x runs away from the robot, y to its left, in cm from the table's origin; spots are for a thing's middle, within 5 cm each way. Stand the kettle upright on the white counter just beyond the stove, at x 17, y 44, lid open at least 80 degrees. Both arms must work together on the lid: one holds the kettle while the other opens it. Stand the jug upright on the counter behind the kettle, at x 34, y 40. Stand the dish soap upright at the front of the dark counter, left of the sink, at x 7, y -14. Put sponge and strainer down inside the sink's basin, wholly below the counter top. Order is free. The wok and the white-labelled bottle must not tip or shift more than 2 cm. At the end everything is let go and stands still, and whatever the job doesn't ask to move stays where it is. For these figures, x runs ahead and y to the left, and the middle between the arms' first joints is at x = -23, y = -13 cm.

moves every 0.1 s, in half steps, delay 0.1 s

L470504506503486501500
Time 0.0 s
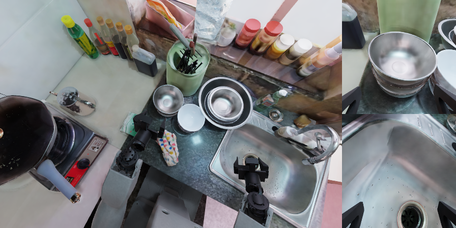C574 R594676246528562574593463496089e543668107 L482645292536537585592499462089e430668151

R493496503 L442506511503472501495
R493496503 L414512516503460501488
R496496502 L409512516504456498490e533494475
L406512518504454500489e524496486
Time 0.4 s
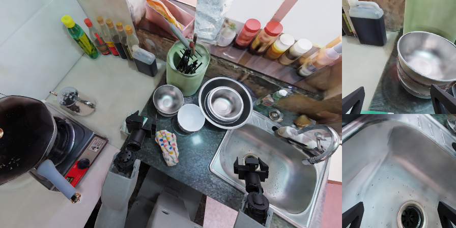C574 R594676246528562574593463496089e543668107 L468645295516535592598501482079e436667147

L409516516504458500492
L404514518504456500488
L407516517504454498492e531506513
L413510519506454498494e514510529
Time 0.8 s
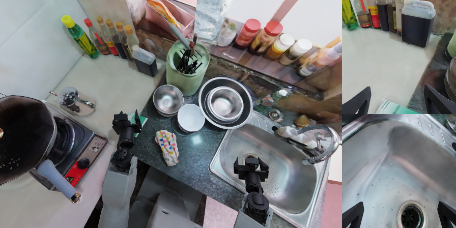C574 R594676246528562574593463496089e543668107 L447648297485533593599502516063e443667145

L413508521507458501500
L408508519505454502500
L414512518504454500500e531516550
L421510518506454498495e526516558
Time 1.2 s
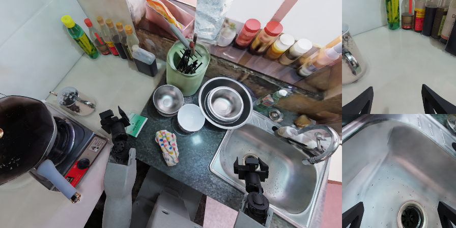C574 R594676246528562574593463496089e543668107 L426651300454529584588503548059e448669151

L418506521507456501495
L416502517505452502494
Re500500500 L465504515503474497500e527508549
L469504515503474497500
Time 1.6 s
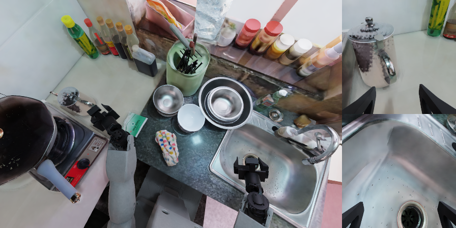C574 R594676246528562574593463496089e543668107 L409653302429526565568502573052e454672163

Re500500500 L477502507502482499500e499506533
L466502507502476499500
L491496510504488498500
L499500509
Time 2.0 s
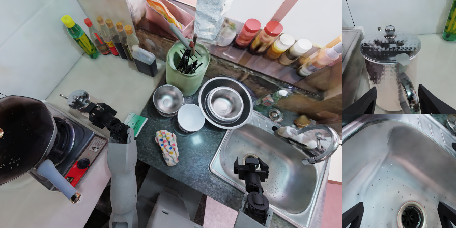C574 R594676246528562574593463496089e543668107 L403653302420526555557501582051e456673169

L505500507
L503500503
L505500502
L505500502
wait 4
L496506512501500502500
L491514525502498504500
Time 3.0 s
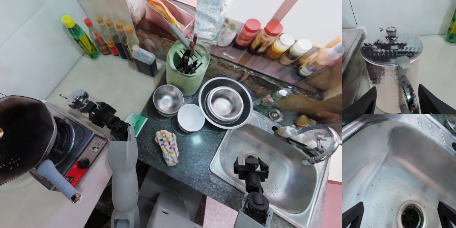C574 R594676246528562574593463496089e543668107 L403653303420526553555500583051e457673172

L480520530e519500529
L469514530e524500531
L478508514502496499468
L496502506502498499468
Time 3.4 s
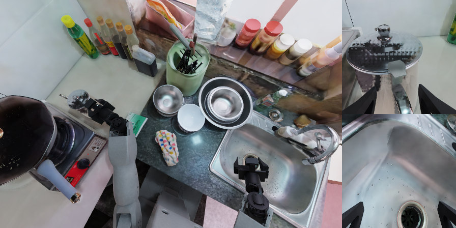C574 R594676246528562574593463497089e543668107 L399656308419524553555501584044e459673176

L503502503500500500481
hold
hold
hold
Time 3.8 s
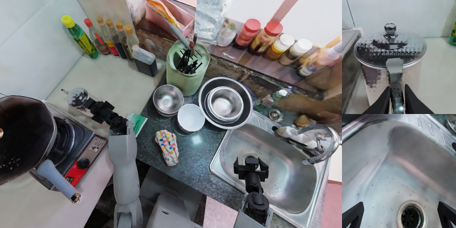C574 R594676246528562574593463497089e543668107 L398656308418524552554500584018e460673177

hold
L498502505
L492502508
L489500509
L489502509
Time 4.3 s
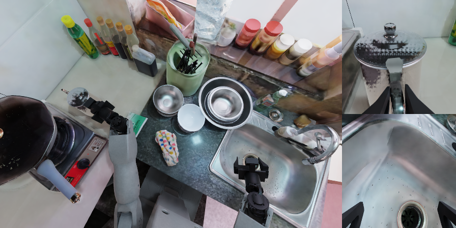C574 R594676246528562574593463497089e543668107 L398657309418523552554500584018e460673177

L490502506500500500482e509500507
L493500503500500500482e510498504
L501502502499502498487
L500500496500498500487
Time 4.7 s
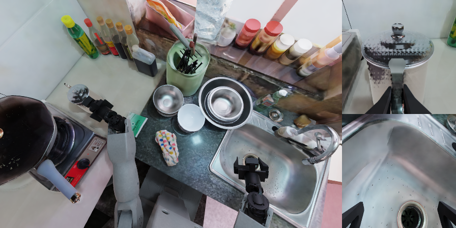C574 R594676246528562574593463497089e543668107 L396657311419523553555500584014e460673179

L498502496500498500487
L503486501502498506490
L504472505506500510490
L506460510508500514490
L503452512511500515490e509500511
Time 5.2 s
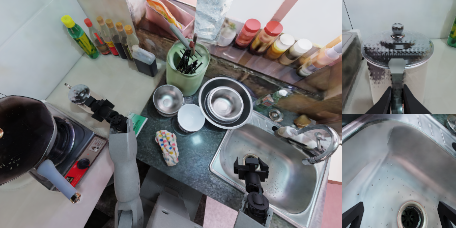C574 R594676246528562574593463497089e543668107 L398656311418522553555501584014e461673179

L497454508510498513490e514498512
L495460504509498507490
L492466501509498505490
L491468499509498505490
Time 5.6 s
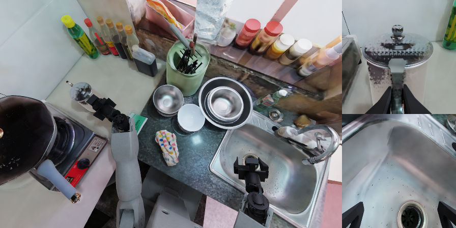C574 R594676246528562574593463497089e543668107 L400655313418518555556502583014e462673179

L491468499509498505490
L491468499509498505490
L491472499507498506490
L493482499
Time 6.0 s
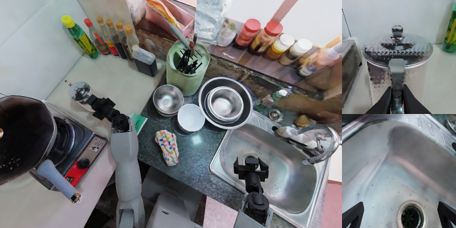C574 R594676246528562574593463497089e543668107 L399653312418516555555501583014e462673180

L496492502
hold
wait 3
R467484509502490506495 L514500492500514500490
R436466518506480508495 L529500486500530500490
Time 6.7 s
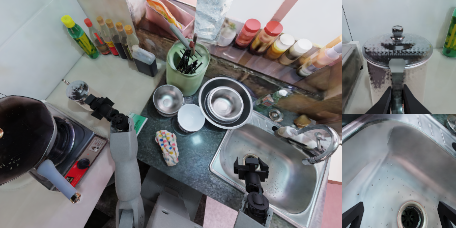C574 R593676246526562574593463497088e543668107 L399651313418514556556500583014e460673178

R409446525507472512490 L541504472498542501490
R406438528510470513493e496508521 L541514463494546500490
R401436532510468513489e489510531 L535516464494548500490e378484393
R398440536511470515493 L531510465496550500490e355474400
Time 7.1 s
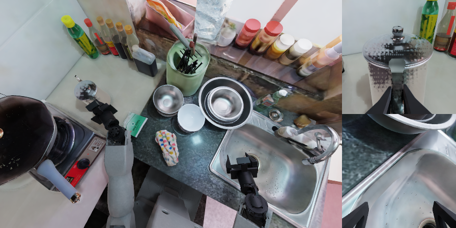C574 R574667251505560580595472515075e545668108 L407651309437515576577500564014e450672164

R389446540509468516492 L527504471496556502490e345466408
R395452539509470511500 L527504471497558499490e352456414
R394458542507468512494e485516558 L523516473495548498490e383458432
R393462544506468515500e474516567 L521526478493536499490e414464449
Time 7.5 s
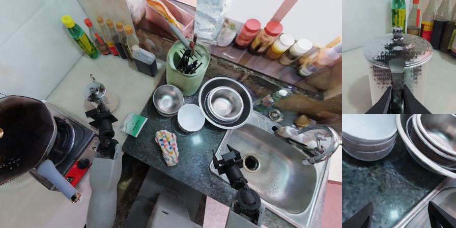C574 R551657258479555581591481536065e545671117 L413652306464517592593500536014e430667150

R391460550508472514493 L511528485496516500490
R388462549508470514495 L506526493499504498490
R391462545506468515494 L506520498
R393464549505470513500e470506579 L501516497
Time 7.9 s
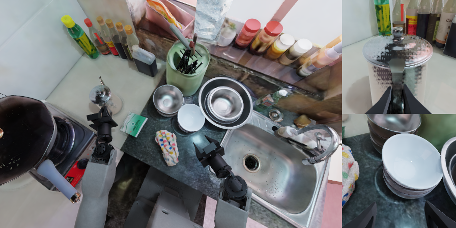C574 R527651266456549575582489556057e541673129 L416655304475518595597502525014e420663145

R393462549507470512493e463504583 L500516496494500496490
R431472531506482510495e488502550 L500516496494500496490e494498496
R480486515503496503500e525502518 L500516496494500496490e494496496
R465490521503490503500 L501516497
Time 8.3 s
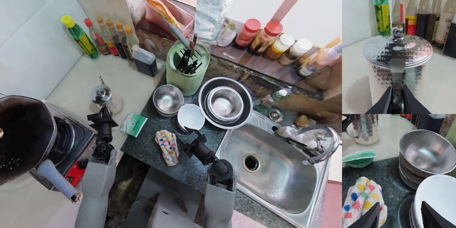C574 R509645273439542568572493569049e538674142 L416655304475518595597501525014e419663145

R461492516502486504500e517500532 L500516496e498498496
R426478531504480509500 L500514496
R407472541505476511500 L500512496
R387478558505472511494 L499510498
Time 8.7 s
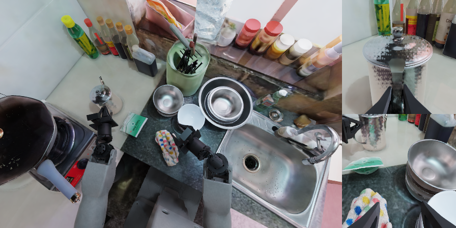C574 R499643277432539562565495576049e540674149 L416655304475518595597501525014e419663145

R380474561505470511494 L499510498
R434482540502484506495e503490566 L499508498e497498497
R436490544502486506500e508488566 L499506498
R416500552502480506500 L499504498
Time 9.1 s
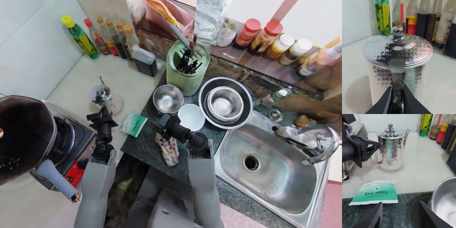C574 R478639286419532549551498586043e535672165 L416655304475519595597500525014e419663145

R395510572500478504500
R379488568501474508500
R378480566504474509500e488456613
R430486544504486505500e521470578 Le500500500
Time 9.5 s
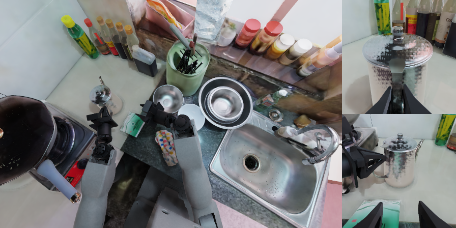C574 R458641298411528535537500593042e532667180 L416656303476519595597500525014e419663145

R480498524e543486545 Le500500500
R512504514e543494521 Le498500501
R465508532500492500500
R457506527501490502494e507476549 Le498500501
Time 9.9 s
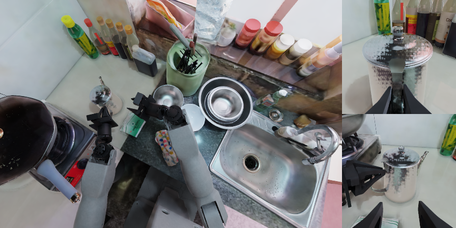C574 R452641303409526531532500595042e536663191 L416656303476519595597500525014e419663145

R421490539500484504494e490456576
R450480525504486505500e503466559 Le500500500
R485498526e516478539 Le500500500
R454492530502490504500
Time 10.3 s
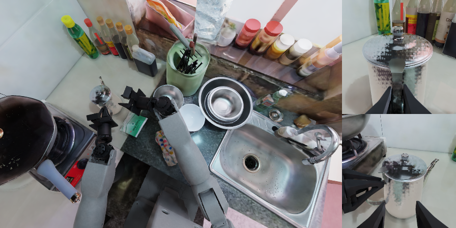C574 R440640308406524523523500597037e535657201 L416656303476519595597500525014e418663145

R462506529500492500500e501466549 Le500500500
R473500518e513474538 Le500500500
R463480515504490505500
R480496524501494502500e505468539 Le500500500
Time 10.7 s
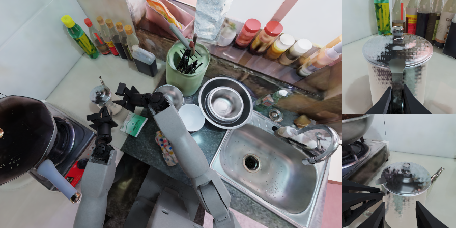C574 R432640310404522517518500598037e536652209 L416656303476519595597500525014e418663145

R460506534500492500500e492454553
R468492517503492501500
R486494519
R493490499
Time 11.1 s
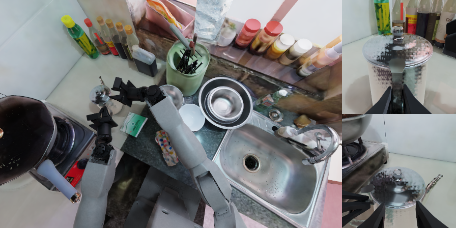C574 R427641316403522514514500599037e535645216 L416656303476519595597500525014e418663145

hold
hold
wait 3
Re510496504 Le500500500
Re520492511 Le500500500
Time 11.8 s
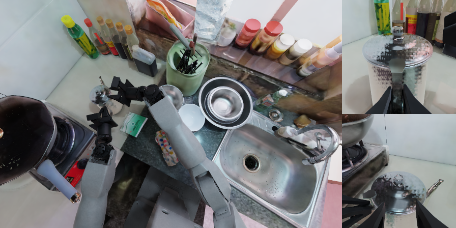C574 R427640316403521513514500599037e535645216 L416656303476519595597500525014e418663145

R474506504
R475498508e502480521 Le500500500
R451500501
R464494496e498478522 Le500500500
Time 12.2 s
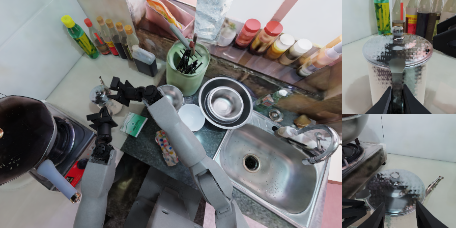C574 R424642316403522514515501599037e535643218 L416656303476519595597500525014e418663145

R460498502
R475498502e502478521 Le500500500
R492500506e515480520 Le500500500
R475500502
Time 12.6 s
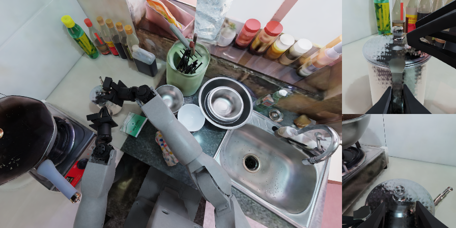C574 R417642316403521514514501599036e534640222 L416656303476519595597500525014e418663145

R483500505e501478519 Le500500500
R488502503e512480519 Le500500500
R480502500
R486500508e501480517 Le500500500
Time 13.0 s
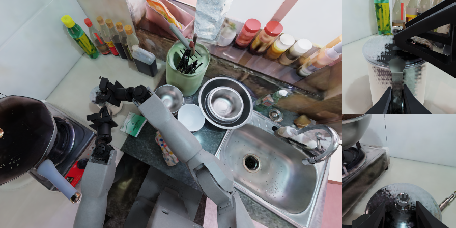C574 R414643316403522513513500599037e535636225 L416656303476519595597500525014e418663145

R476506506
R483504505
R487502501
R495502498500500500495
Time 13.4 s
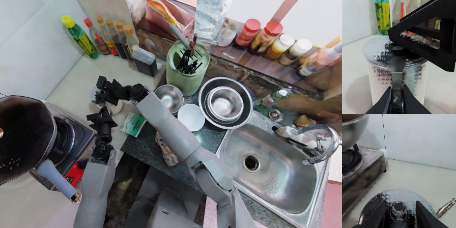C574 R411642317403521514514500599037e534634227 L415656303475519595597500525014e418663145

R497502499500500500495
R498504501500500500490
R500504500500500500490
R500504500500500500490
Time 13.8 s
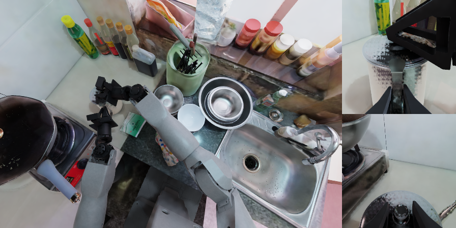C574 R410642317403520513513500599026e533634227 L415656303475519595597500525014e418663145

R501504502499500498490
R499502503499502498490
R500504500499500498492
R500504500500500500495
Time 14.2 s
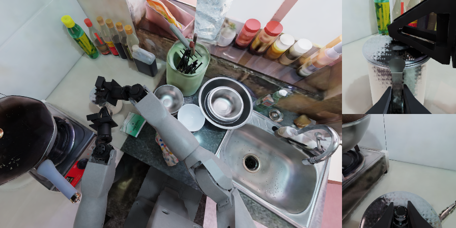C574 R410642317403520513513500599016e533633227 L415656303475519595597500525014e418663145

R500502500500500500495
R501496497514496503505
R502490495526492506500
R505486491535490507500
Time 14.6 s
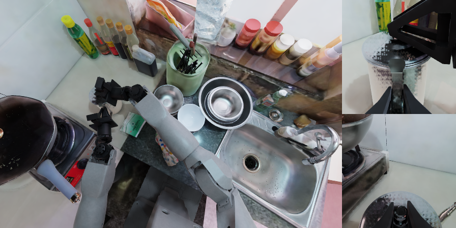C574 R410641316402518512512494599016e534633227 L415656303475520595597501526014e418663145

R507484491537490506500e530484516 L503498501
R506484489542488507500e534480519 L503498501
R510482487547486504500 L504498500
R509480485552488505500 L504500500
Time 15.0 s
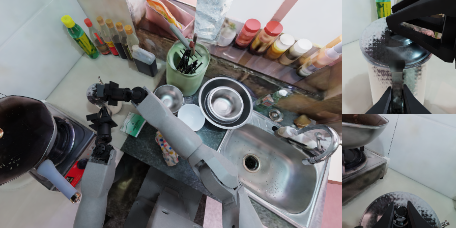C574 R410638314401509508505466594016e538631229 L415656303474520595597501526014e418663145

R510480483552488506500 L503500501
R511486480554488504500
R510486478555488503500
R510488478557490502500e533476517
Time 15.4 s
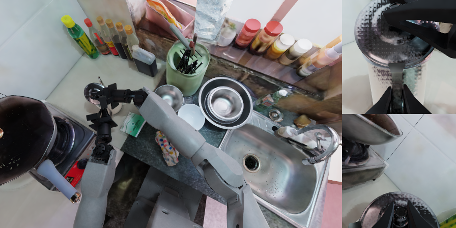C574 R411635309400503502500433574016e542629231 L415656303475520595597501526014e418663145

R510490476556490500500e533474517
R512492476557492496500
R510494478555494497500
R510496478551494498500
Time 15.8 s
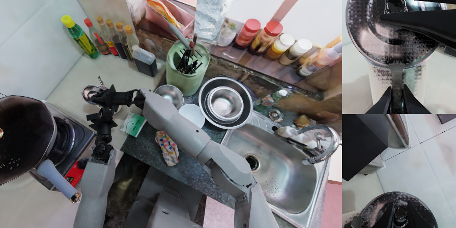C574 R413634304400502497497409541016e548626233 L415656303475520595597501525014e418663145

R510498476549496497500
R507500480545498499500
R509502485542500498500e528480510
R507502486538500497500e526478511
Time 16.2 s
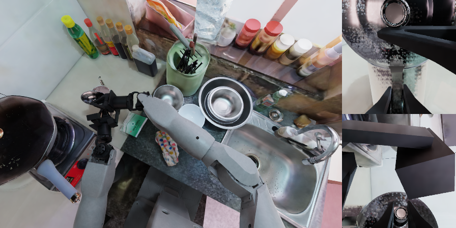C574 R414634299400503496496400507016e553625233 L415656303475519595597501525014e418663145

R507502491537500495500
R503498497519500499514
R502494504504502500511
R499494503500502500506
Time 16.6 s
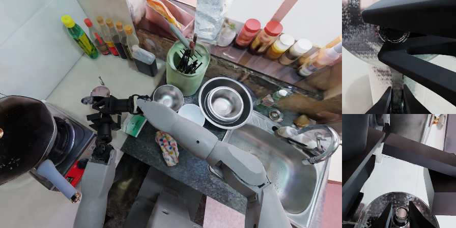C574 R415636297400506496495401487023e556623234 L415656303475519595597501525014e418663145

R498492501
R500494500
R500494500
hold
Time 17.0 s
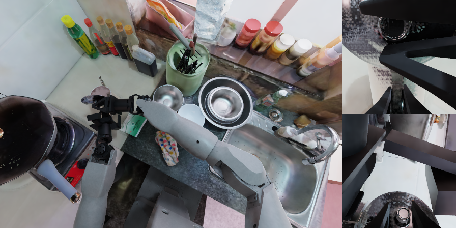C574 R415636297400506497494401487026e556623234 L416656303476519595597501525014e418663145

R500496500
R500496500
hold
hold
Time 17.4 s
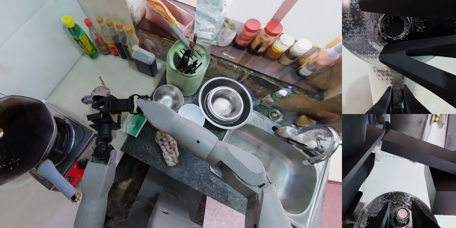C574 R415636297400506497494401488026e557623234 L416656303476520595597501525014e418663145

hold
R538496502 L498500501500500500537
R577494503 L500500500500500500537
R616494502493510503500 L500500500501500502530
R633494501486518508500 L498498501501500502510
R634494483480524515508e625544426 L502478480508500503500
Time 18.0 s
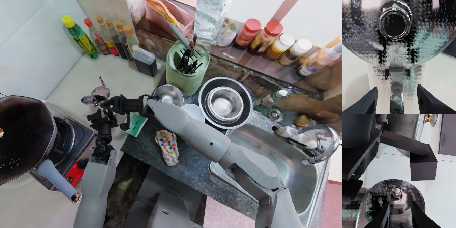C574 R429633297400504500496401490026e569623231 L416656303476520595597500525049e418663144

R624496470475528519508e617556410 L511458459514500503500
R588504472480520515505e582546427 L509470464510500502500
R592502471480520515506e580542421 L526476470507500501500
R561504481487514510506 L520484485
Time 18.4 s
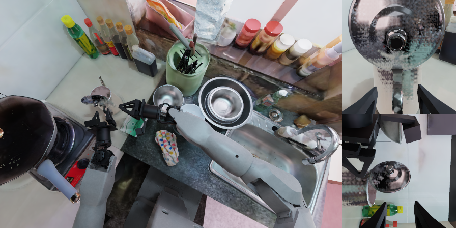C574 R447630294401495514506400502034e587630219 L417651298476513596597500525049e419660139

R574498480486518512500 L533464480510500502500
R587496481480524515506 L566446486514500503500e507502501
R566492477486516512505 L558464493509500501500e500502504
R579512482483518511500 L576456505510504498500
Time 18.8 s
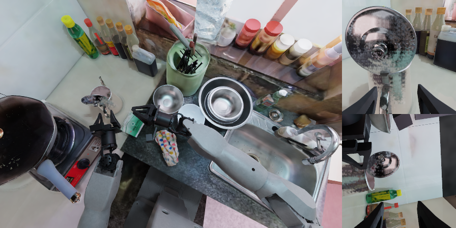C574 R462627290405487528516402511041e598634207 L427644295476507597597501524049e421660138

R593506485479524517507 L573434530510500502500
R605500472477526523507e552536392 L605422554506508500500
R613520481474530520509e548536385 L596410575506508498500
R610526483472532522506 L587406585506506498500e551554650
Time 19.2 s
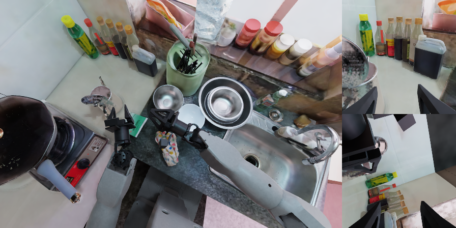C574 R480626288413481545531407520049e608638191 L443635300479505598598500521049e425666148

R604526479472530522509 L597406594504508498500e562548665
R600524480474528521506 L610402604502508499500e575540681
R602516486475530523508 L616392612502508499500e588530697
R602516484475530523506e520510407 L626382621502510499500e598518710
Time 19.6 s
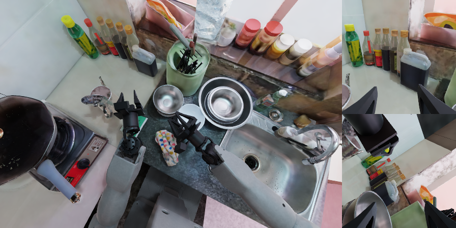C574 R502629286429478567551418528059e616642171 L455624312482504598598499518049e433672168

R601520482474530521509e517508406 L636372630501512497500e608504724
R600526480473530524507 L645362637501512497500e619490734
R600526480475528523509 L655354648500516500500e621472744
R599524483474528521506 L663346658500518500500e620456753
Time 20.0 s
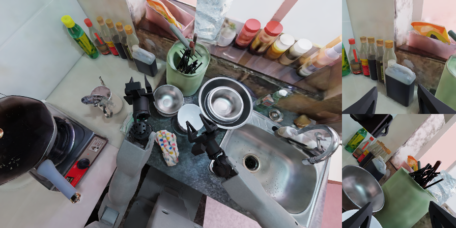C574 R523631284449481584570434527069e620642155 L467615324485505599599499515049e442674188

R604518489476530521509 L666340671500526500500e609438762
R603518492477530523507e506496437 L671334682499534503500e597420770
R602526501477528523505e499500444 L672330695498542505500e576402778
R601534504477528523500 L672326706498548505500e557382784
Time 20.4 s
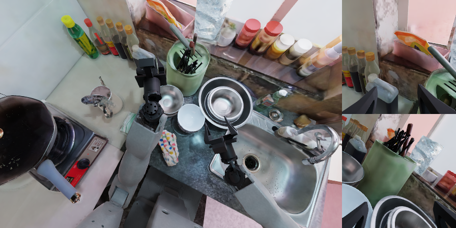C574 R545633284471489595584450520079e623639144 L480605338492506600600498508049e450672208

R598534511476528521500 L670322715497554508500e535364789
R601532519478530520500 L664320724496558510500e518344789
R603524524481530521500 L652324725494568518500e480324790
R601528525480530524500 L639330726492576523500e444302787
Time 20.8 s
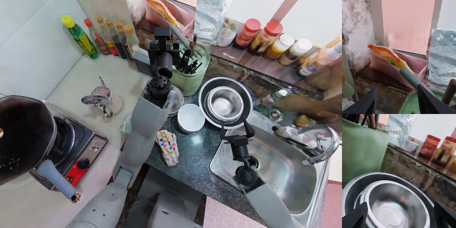C574 R566638287492501600594467508079e623639138 L495595354507507599600500493049e453664229

R598530522479530522506e479522496 L607346711490582532500e393288774
R598530522479530522506e474528500 L575364696486586540500e350270759
R594532522480530524505 L533390673484588550500e309260733
R592536523480528524500 L492416653482588555500e280248706
